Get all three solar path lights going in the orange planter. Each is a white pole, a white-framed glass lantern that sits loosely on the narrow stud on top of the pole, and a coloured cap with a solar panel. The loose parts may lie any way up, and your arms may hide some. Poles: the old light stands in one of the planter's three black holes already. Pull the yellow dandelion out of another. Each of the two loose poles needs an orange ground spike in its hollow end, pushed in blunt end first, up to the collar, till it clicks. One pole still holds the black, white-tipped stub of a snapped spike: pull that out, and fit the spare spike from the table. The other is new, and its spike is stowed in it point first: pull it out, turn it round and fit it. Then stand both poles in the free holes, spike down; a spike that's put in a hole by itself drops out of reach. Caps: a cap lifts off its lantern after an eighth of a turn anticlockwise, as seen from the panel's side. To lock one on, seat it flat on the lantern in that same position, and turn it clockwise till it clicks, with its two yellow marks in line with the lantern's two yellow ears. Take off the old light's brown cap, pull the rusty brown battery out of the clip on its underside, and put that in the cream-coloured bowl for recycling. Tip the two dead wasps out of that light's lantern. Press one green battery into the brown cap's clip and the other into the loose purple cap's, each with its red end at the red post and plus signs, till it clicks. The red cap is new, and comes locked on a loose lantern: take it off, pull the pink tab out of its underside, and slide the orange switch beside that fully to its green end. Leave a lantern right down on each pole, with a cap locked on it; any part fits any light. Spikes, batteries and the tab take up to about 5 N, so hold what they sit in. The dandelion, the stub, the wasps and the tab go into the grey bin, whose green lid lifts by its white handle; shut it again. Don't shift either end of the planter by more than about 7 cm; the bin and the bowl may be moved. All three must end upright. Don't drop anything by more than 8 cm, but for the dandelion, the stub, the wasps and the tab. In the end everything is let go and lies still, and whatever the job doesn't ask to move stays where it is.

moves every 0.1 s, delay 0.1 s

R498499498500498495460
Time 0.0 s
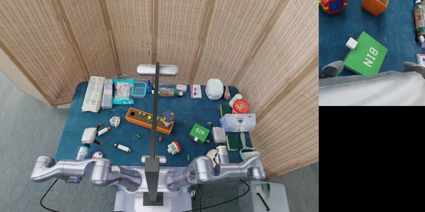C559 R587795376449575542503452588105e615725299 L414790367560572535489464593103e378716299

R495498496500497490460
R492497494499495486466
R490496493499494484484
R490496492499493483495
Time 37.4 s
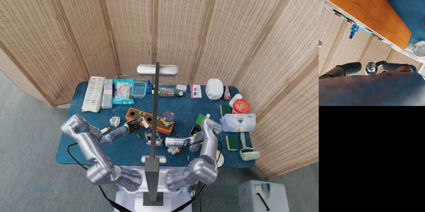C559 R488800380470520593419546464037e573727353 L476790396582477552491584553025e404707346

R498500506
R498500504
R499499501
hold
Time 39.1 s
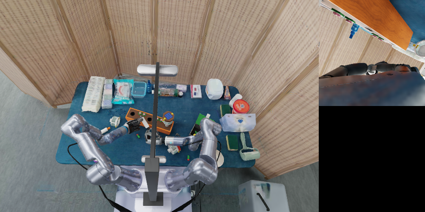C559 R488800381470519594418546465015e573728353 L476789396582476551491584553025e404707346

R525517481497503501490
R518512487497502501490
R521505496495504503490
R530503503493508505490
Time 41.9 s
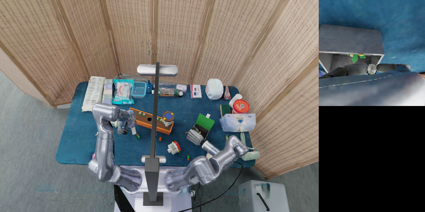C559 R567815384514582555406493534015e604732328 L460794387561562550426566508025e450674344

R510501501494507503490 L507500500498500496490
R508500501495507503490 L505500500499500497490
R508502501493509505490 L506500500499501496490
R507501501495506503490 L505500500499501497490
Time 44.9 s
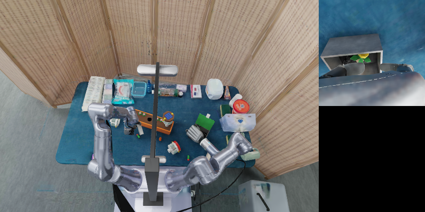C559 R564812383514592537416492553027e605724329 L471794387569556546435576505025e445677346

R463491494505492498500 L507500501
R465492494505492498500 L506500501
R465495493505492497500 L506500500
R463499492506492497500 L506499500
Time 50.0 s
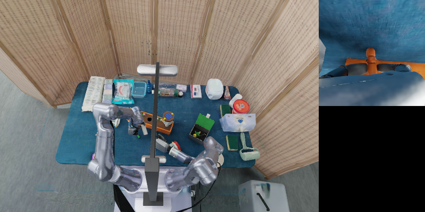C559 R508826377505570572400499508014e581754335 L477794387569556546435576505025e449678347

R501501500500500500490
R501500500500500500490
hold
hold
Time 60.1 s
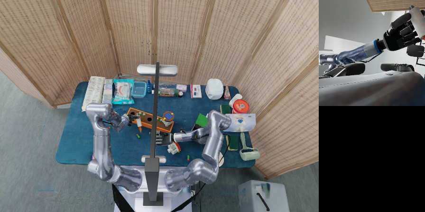C559 R493780368418452531456588518028e578706352 L467793403582535545444568548026e439681349

R500497495 L482495521517509498490
R501503495 L481495522517508499490
R500502495 L481495522517508499490
R500502495 L482496520517508498490
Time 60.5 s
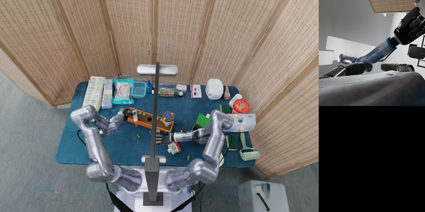C559 R493777368419452532455588519028e579703351 L461791411589522540455555570026e419693350

R500502494 L481496520517508498490
R500502494 L484495517517509499490
R500502495 L486494515517508500490
R500502495 L490493511517508499490
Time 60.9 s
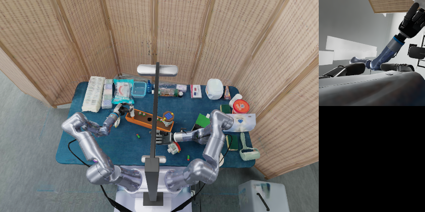C559 R493777368419452532455588519028e579703351 L456789418594511531467537587026e406706347

R500502495 L493492508517509499490
R500502495 L496491504517509499490
R500502495 L498490502517509499490
R500502495 L500491500517509499490
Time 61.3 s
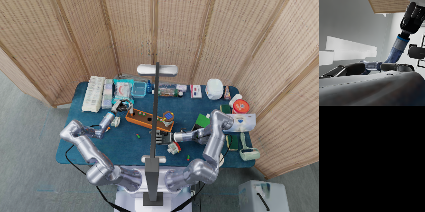C559 R493777368419452532455588519028e579703351 L455785420598502520480516597026e400718343

R500502496 L500491500517509500490
R500502497 L499504500511506500490
R500501498 L498517500505502501490
R500501498 L498522499
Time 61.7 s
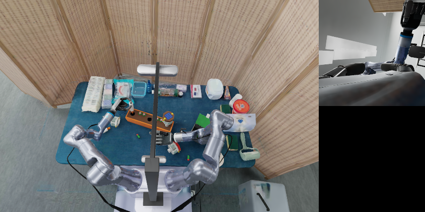C559 R493777367418452532456588518028e579703351 L455784420599498510490498599026e400729342

L499518499
L498510499
L499508499
L499508500
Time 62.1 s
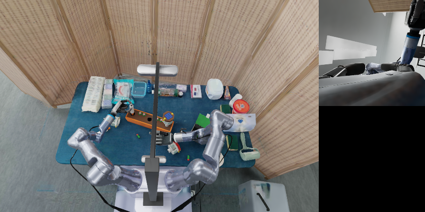C559 R493777367418452532456588518028e579703351 L455790420600498510490497599026e402735341

L499507499
L499506499
L499507499
L499508498
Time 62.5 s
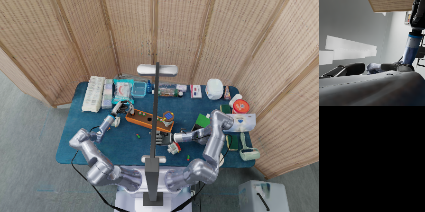C559 R493777367418452532456588518028e579703351 L455793420600498510490497599026e404738341

L499507499
L499507499
L499508499
L499506498
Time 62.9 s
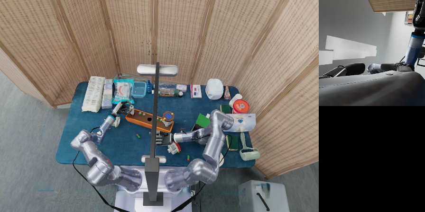C559 R493777367418452532456588518028e579703351 L455795421599498510490497599026e405740341

L499503498
L500501498
L500502498
L499502498
L499501498
L499501498
L500502498
L500502498
L499501499
L499501499
L499502498
L499501498
L500504498504500500490
L500507498507500500490
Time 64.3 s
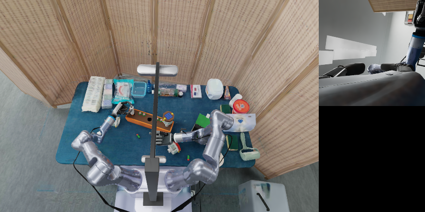C559 R493777367418452532456588518028e579703351 L455796420599498510490496599026e406743340

L500508498508500500490
L499507499508500501490
L499509499505500501490
L500510498
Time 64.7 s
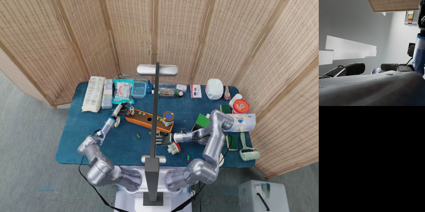C559 R493777367418452532456588518028e579703351 L455799420599497510489486599026e411752337

L500508498
L500507499
L500508499
L500510498
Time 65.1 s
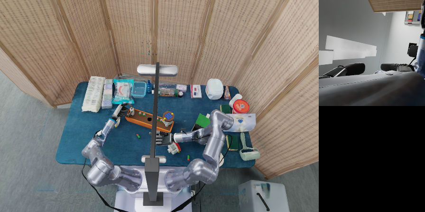C559 R493777367418452532456588518028e579703351 L455801420599496510489485598026e415758335

L500508498
L500507499
L500505499
L500503499
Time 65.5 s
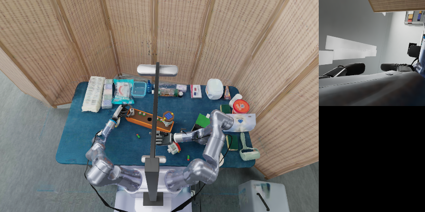C559 R493777367418452532456588518028e579703351 L455804420599496510489486598026e419762333

hold
hold
hold
hold
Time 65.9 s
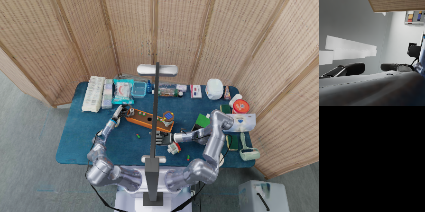C559 R493777367418452532456588518028e579703351 L455804420599497510489485598026e421763332

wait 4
L500501499500501500525
L500501499500501500525
L500501499500500501518e498498501
L500499501500500500506e496496503
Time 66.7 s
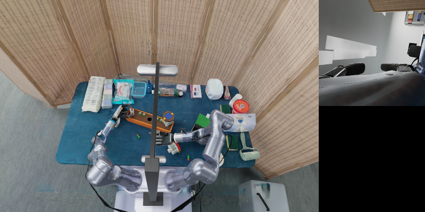C559 R493777367418452532456588518028e579703351 L455805420600497509490486598038e421764331

L500498501e496496503
L499497502
L500497501
R503506499495503501500 L491489501
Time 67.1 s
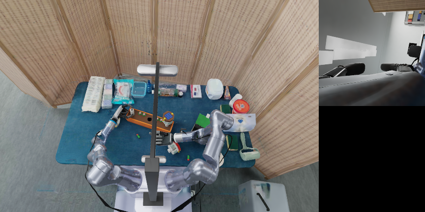C559 R493777367418452532456588518028e580704351 L455806419600498509491486599040e420763332

R506513498490505503500 L482480500
R507515497489506503500 L472477496500497500500
R507515498490507503500 L468484489498496503500
R507514499489507503500 L467486486497495503500
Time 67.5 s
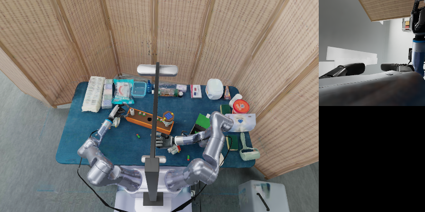C559 R495782365422455543454588509028e581708351 L448801417599501511490486599040e408752334

R507514499489507503500 L468488485497495505500
R507513499490506503500 L468492482496494505500
R507513499490506503500 L468495482496494506500
R504508499494504502500 L478496488497496504500
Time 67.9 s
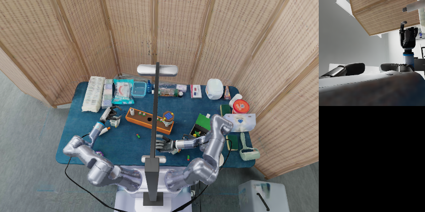C559 R498788365429460558451587500028e583715351 L435798410598510517484490598040e396740332

R504508499494504502500 L478496488497496504500
R505509500491506503500 L473497484497495506500
R506512499490507503500 L467497482496494506500
R506511499489507503500 L469500482496494507500
